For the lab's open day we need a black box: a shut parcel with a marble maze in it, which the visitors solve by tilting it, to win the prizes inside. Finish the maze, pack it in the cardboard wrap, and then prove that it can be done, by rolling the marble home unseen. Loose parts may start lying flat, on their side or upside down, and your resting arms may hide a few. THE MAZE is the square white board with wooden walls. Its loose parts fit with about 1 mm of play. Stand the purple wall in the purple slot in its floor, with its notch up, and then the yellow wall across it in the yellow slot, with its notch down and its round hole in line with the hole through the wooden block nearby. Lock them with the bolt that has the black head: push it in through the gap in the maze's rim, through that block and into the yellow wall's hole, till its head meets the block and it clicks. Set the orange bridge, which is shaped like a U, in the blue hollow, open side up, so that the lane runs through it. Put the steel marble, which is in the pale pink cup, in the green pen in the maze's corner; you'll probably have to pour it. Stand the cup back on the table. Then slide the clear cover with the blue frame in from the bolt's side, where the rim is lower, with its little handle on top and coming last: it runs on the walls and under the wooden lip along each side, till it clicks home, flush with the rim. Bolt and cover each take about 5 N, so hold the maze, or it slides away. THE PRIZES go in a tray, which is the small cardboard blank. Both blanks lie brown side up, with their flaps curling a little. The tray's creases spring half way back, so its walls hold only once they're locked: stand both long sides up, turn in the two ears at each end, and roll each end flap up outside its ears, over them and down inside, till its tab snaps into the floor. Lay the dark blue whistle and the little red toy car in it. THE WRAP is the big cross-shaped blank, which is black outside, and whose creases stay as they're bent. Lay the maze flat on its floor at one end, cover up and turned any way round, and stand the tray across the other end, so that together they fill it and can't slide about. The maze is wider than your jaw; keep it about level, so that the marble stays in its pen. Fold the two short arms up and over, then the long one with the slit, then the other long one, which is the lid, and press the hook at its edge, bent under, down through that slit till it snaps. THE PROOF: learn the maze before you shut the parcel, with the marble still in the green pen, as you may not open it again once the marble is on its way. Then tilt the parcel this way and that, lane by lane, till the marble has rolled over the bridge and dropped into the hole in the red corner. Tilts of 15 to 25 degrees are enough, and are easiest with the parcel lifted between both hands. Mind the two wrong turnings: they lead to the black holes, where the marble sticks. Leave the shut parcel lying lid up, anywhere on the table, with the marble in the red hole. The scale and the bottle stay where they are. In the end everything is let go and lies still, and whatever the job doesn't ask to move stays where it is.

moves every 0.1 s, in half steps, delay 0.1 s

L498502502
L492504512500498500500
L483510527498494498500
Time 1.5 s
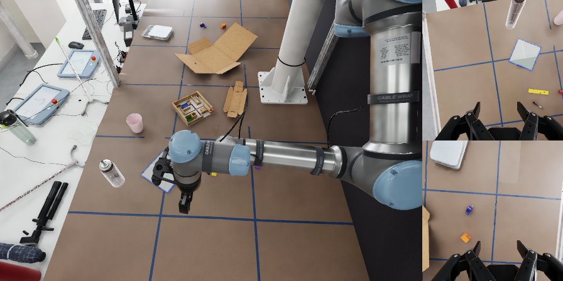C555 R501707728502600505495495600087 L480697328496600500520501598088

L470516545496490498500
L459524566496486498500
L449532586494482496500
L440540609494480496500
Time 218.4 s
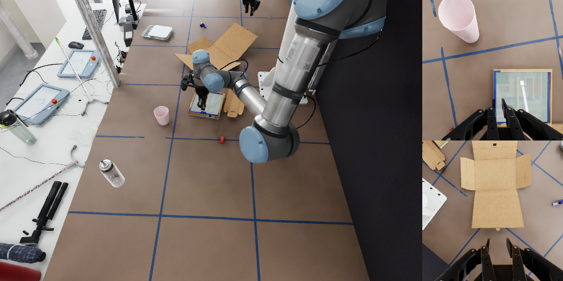C555 R559705640500600500439500579043 L487741470500600500522500597020

R496552498
R496548498
R496548500
R498548500
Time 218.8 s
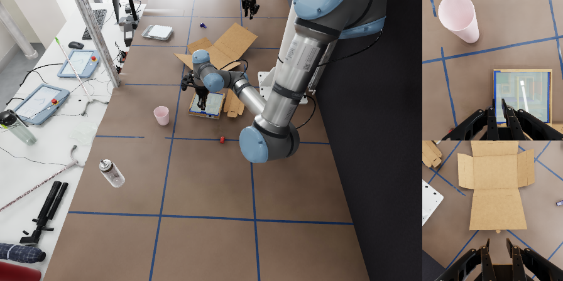C555 R559710640500600500439500579043 L487741470500600500522500597020

R498548500
R498546500
R498544500
R498540500
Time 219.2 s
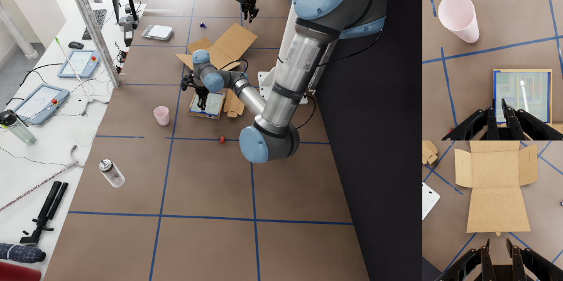C555 R559716640500600500439500579043 L487741470500600500522500597020

R498538500
R498534498
R498532498
R498528498
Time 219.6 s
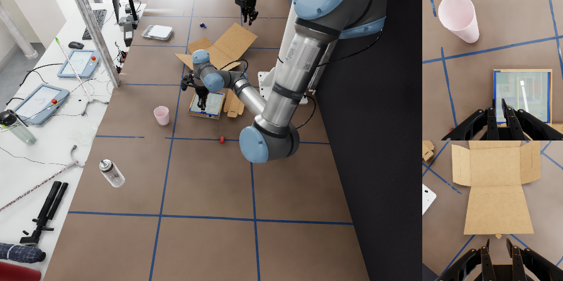C555 R559720640500600500439500579043 L487741470500600500522500597020

R498526500
R498522500
R498520500
R498518500
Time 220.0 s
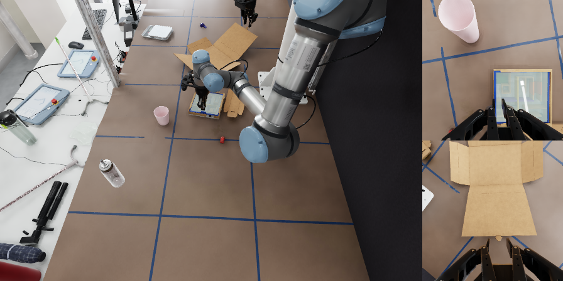C555 R559723640500600500439500579043 L487741470500600500522500597020

R498516498
R498516498
R498514498
R498514498
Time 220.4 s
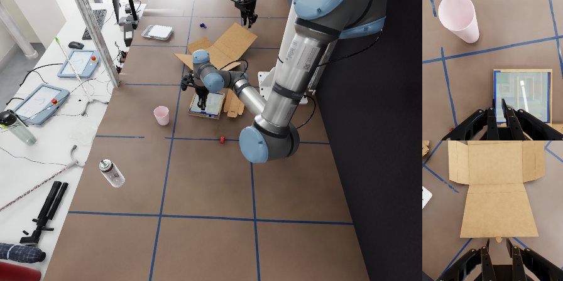C555 R559725640500600500439500579043 L487741470500600500522500597020

R498512500
R498512500
R498512500
R500510500
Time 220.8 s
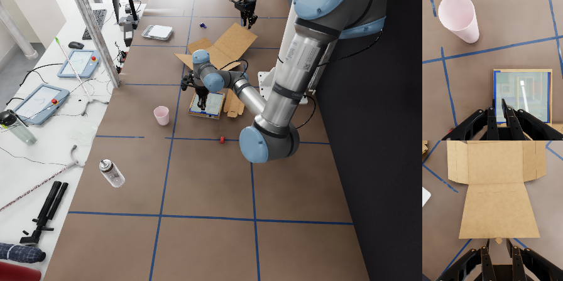C555 R559726640500600500439500579043 L487741470500600500522500597020

R500508498
R500508498
R498508498
R498510498
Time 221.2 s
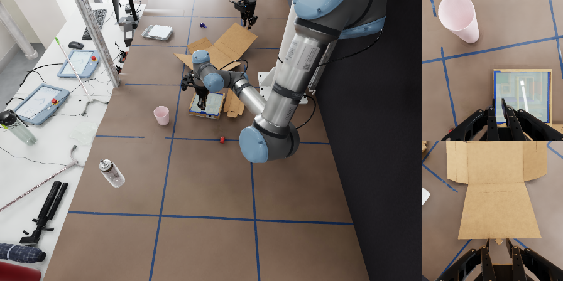C555 R559727640500600500439500579043 L487741470500600500522500597020

R498510500
R498510500
R498510500
R498510498
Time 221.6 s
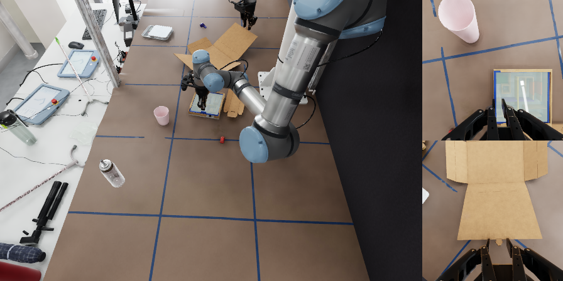C555 R559728640500600500439500579043 L487741470500600500522500597020

R500508498
R500506498
hold
hold
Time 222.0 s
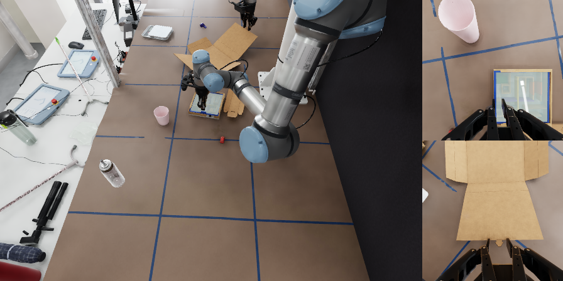C555 R559729640500600500439500579043 L487741470500600500522500597020

hold
R498502500500500500460
R498500500500500500460
R498500500500500500460
hold
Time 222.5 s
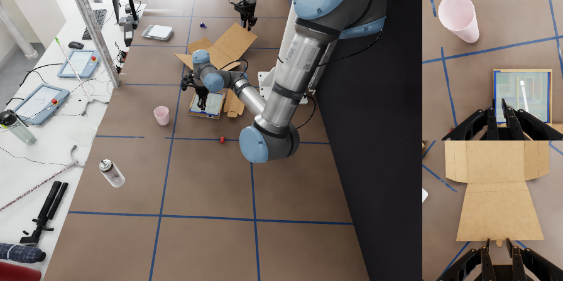C555 R559729640500600500439500579039 L487741470500600500522500597020

R498500502500500500464
R500500502500500500481
R500500502500500500485
R500500500500500500485
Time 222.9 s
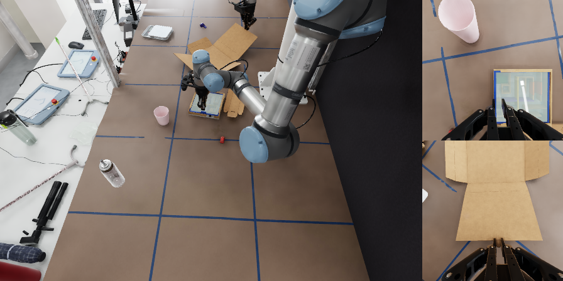C555 R558729640500600500439500579014 L487741470500600500522500597020

R500500500500500500485
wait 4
R494500510500496500490
R487500519500490500490
R479500529500486500490
R473500535500482500490
R475500533500484500490
R473500535500482500490
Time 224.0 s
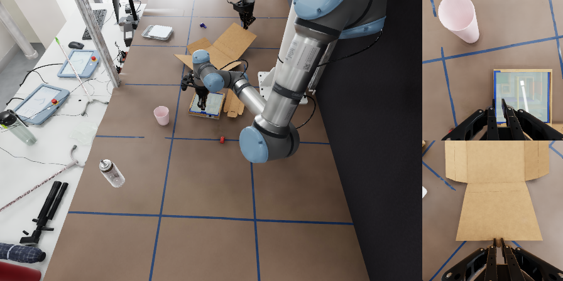C555 R556729642500600500435500576014 L487741470500600500522500597020

R471500535500482500490
R469500535500482500490
R467500537500482500490
R469500531500482500490
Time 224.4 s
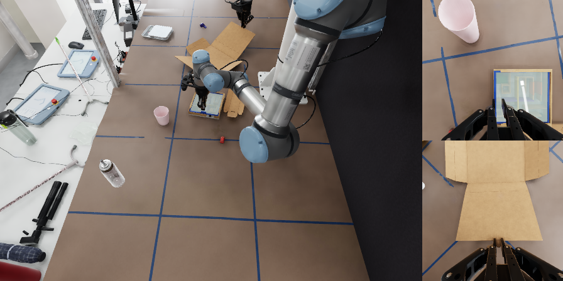C555 R553729647500600500429500571014 L487741470500600500522500597020

R469500529500482500490
R467500529500482500490
R465500529500482500490
R463500532500480500490
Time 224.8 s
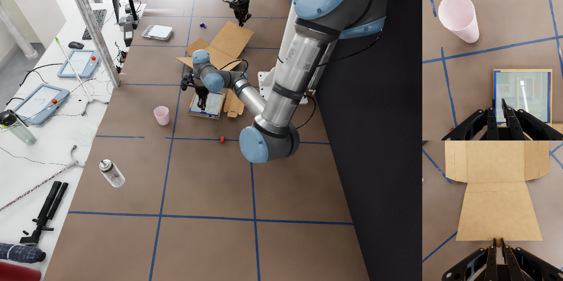C555 R549729651500600500424500565014 L487741470500600500522500597020

R467500527500482500490
R465500527500482500490
R465500527500482500490
R463500528500482500490
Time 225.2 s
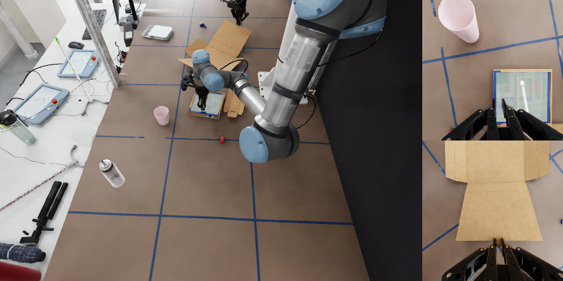C555 R545729654500600500419500559014 L487741470500600500522500597020

R461500528500480500490
R465500525500482500490
R463500524500482500490
R461500524500482500490
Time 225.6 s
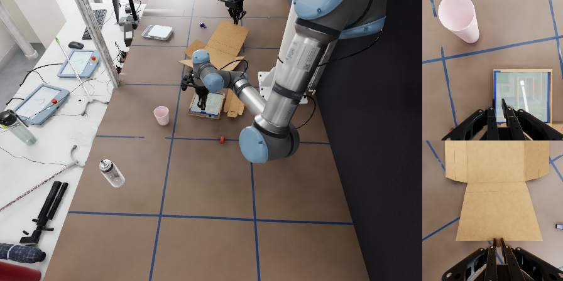C555 R541729658500600500415500553014 L487741470500600500522500597020

R459500524500482500490
R459500524500480500490
R463500522500482500490
R461500520500482500490
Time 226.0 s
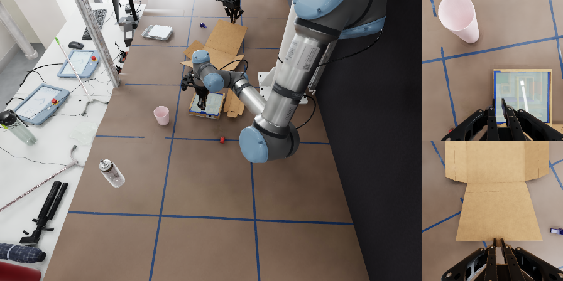C555 R536729661500600500411500546014 L487741470500600500522500597020

R459500520500482500490
R457500520500482500490
R455500520500480500490
R461500518500482500490
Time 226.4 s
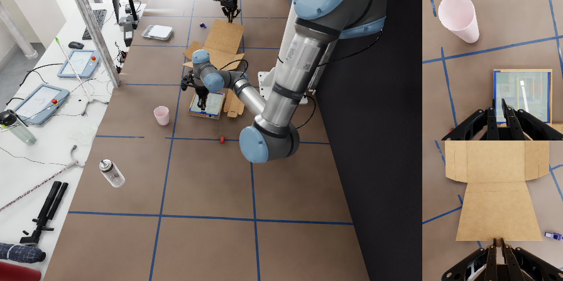C555 R531729663500600500408500539014 L487741470500600500522500597020

R459500518500482500490
R459500516500482500490
R457500516500482500490
R455498516500480500490
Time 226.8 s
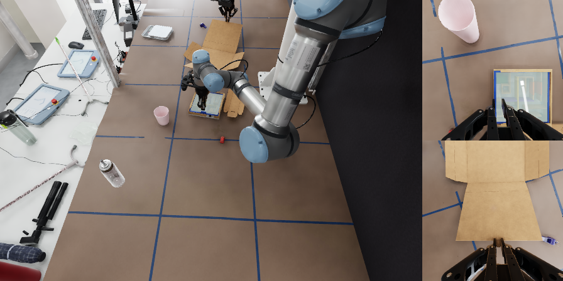C555 R527729665500600500406500533014 L487741470500600500522500597020

R459498514500482500490
R458498512500482500490
R458500512500484500490
R460500510500484500490
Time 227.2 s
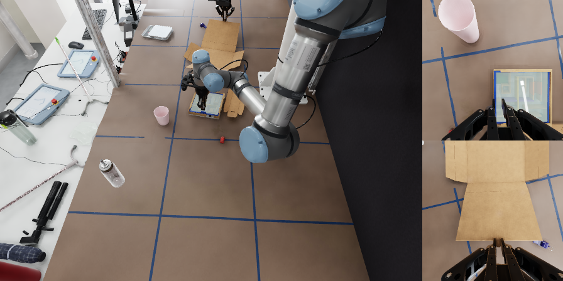C555 R521729667500600500403500524014 L487741470500600500522500597020

R462500510500484500490
R464500507500486500490
R468500507500486500490
R472500505500490500490
